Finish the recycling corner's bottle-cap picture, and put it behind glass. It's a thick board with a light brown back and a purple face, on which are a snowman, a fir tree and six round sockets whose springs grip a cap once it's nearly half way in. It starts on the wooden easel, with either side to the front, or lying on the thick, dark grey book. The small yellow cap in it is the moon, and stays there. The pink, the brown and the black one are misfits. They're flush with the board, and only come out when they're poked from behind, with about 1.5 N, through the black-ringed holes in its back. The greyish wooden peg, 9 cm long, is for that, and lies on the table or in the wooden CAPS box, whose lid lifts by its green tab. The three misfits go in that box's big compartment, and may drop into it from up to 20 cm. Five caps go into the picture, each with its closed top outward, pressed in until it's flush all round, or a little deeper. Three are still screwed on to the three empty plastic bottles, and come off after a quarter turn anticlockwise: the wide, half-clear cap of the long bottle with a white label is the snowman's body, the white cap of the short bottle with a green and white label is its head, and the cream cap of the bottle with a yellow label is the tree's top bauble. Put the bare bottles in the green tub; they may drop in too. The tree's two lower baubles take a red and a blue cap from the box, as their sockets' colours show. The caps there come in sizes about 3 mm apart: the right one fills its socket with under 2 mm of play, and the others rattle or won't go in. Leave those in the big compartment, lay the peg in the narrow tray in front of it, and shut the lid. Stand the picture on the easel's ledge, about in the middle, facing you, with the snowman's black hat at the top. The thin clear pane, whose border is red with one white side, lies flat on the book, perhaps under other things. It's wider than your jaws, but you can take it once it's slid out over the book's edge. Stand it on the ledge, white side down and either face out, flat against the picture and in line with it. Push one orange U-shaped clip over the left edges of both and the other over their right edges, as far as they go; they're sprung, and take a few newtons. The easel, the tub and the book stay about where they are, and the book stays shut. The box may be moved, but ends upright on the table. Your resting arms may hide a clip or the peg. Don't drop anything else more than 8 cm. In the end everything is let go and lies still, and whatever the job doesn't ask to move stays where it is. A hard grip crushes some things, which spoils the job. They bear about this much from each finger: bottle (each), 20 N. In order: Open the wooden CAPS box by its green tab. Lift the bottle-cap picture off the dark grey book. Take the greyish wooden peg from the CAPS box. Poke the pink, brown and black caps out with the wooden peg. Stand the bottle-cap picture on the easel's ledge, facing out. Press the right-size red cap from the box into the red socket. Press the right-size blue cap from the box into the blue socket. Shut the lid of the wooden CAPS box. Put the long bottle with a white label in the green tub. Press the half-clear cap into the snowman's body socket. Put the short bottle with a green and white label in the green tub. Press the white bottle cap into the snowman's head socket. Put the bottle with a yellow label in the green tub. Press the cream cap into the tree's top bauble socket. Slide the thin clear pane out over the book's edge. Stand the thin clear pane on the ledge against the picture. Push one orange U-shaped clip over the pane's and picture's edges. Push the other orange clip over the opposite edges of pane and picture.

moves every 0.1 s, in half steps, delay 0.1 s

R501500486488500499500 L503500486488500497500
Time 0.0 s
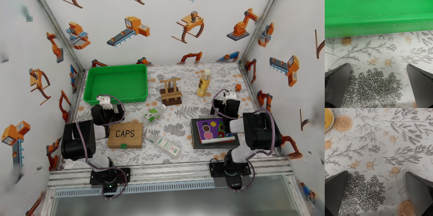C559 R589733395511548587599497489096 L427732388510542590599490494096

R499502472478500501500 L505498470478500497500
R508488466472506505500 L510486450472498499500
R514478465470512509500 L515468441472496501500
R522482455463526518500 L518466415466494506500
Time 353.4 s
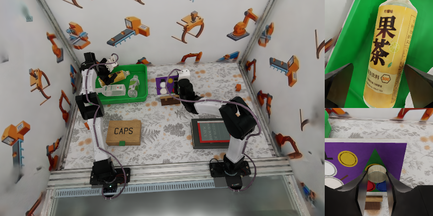C559 R523704420487527595599498514030 L410724453537571560557534425087

R494506508
R496500504
R498498502
hold
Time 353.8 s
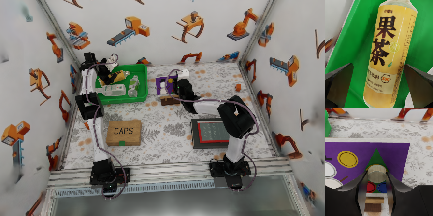C559 R522705421487527595599498514030 L410724453537571560557534425087

hold
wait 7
R502508498495502512500
R502518494493506522500
R500526490494498496500
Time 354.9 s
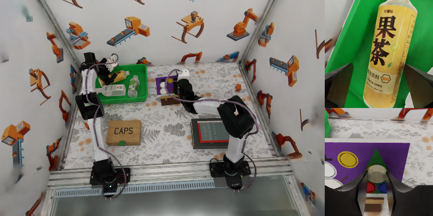C559 R522705421487527595599500514030 L410724453537571560557534425087

R499534486496490464500
R503538484491496486500
R513544487485506515500
R509544484486502497500
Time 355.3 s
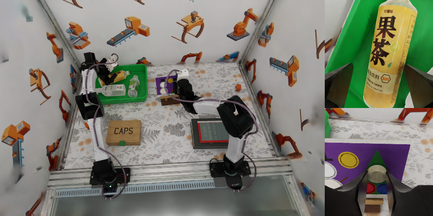C559 R522704421487526596599497515030 L410724453537571560557534425087

R503544480491492470500
R507544482488498489500
R513544487483506517500
R511544484486502499500
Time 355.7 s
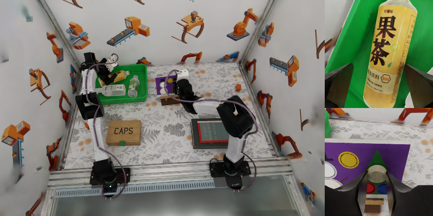C559 R521704421486526596599497515030 L410724453537571560557534425087

R505542482491494470500
R507540484489498487500
R512538491483506513500
R510538490484502501500
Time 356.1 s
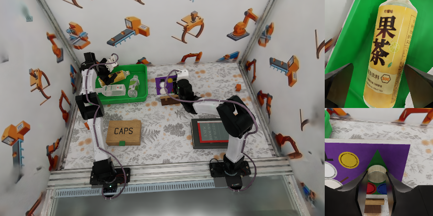C559 R521704421486525596599497515030 L410724453537571560557534425087

R505536488487496477500
R506534490486500489500
R508534492482504509500
R508530494484502501500
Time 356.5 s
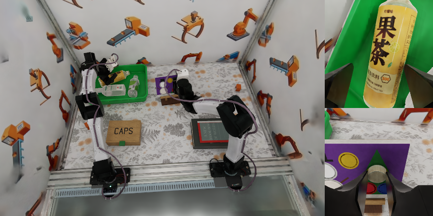C559 R521704421486526596599498515030 L410724453537571560557534425087

R504526494487498485500
R504524494489498487500
R506520496490500496500
R506520494490500500500
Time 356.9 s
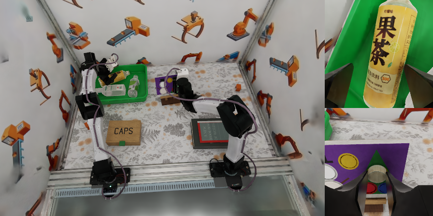C559 R521704422487527595599498514030 L410724453537571560557534425087

R506520494490500500500
R506520494490500500500
R506520494490500500500
R506520494490500500500
R506520494490500500500
R506520494492500498500
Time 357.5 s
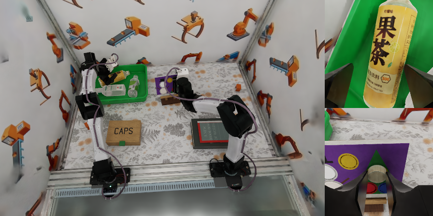C559 R521704422486528595599499515030 L410724453537571560557534425087

R506518492492500498500
R506518492494500496500
R506518492494500496500
R506518492494500496500
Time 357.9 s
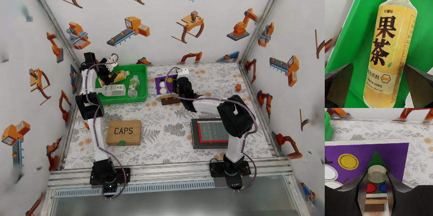C559 R521704422486528595599500514030 L410724453537571560557534425087

R506518492494500496500
R506518492494500496500
R506518492494500496500
R506518492494500496500
R504514494498498496500
R500510496500494496500
R500510496504492496500
R500508498506490494500
R502518494504494506500
R506526490501500516500
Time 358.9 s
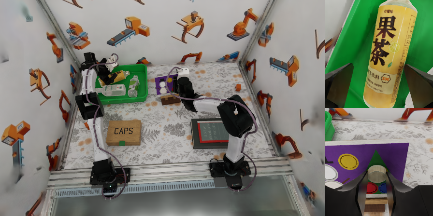C559 R521704423484527595599501516030 L410724453537571560557534425087

R505530486505496488500
R501534484506490458500
R505536486501496480500
R511540486493504512500
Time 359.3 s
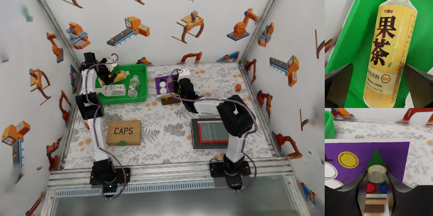C559 R521705422482526595598500519030 L410724453537571560557534425087

R509534486496502496500
R501532484502494466500
R505532484499498484500
R509530488494504510500
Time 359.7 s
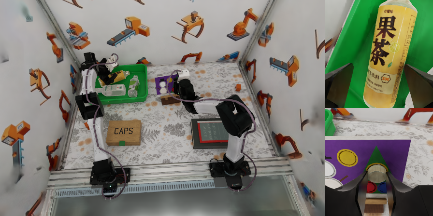C559 R521706422482525595598499519030 L410724453537571560557534425087

R507528488494504506500
R503524488498502494500
R503526486498500490500
R503524486498500490500
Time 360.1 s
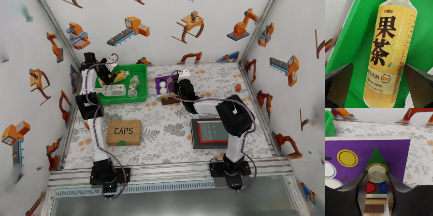C559 R521706422482524595598501519030 L410724453537571560557534425087

R505526488498500490500
R505526488498500490500
R505526488498500490500
R503526486498500490500
R505524488496500490500
R504524490496500490500
R504524490494500492500
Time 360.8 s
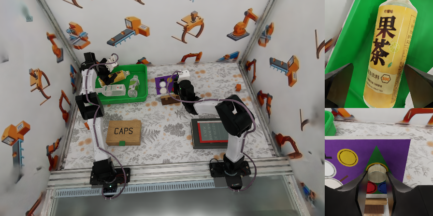C559 R521706422481523596598500519030 L410724453537571560557534425087

R504524490494500494500
R504524490492502494500
R504522492492502494500
R504522492492502494500
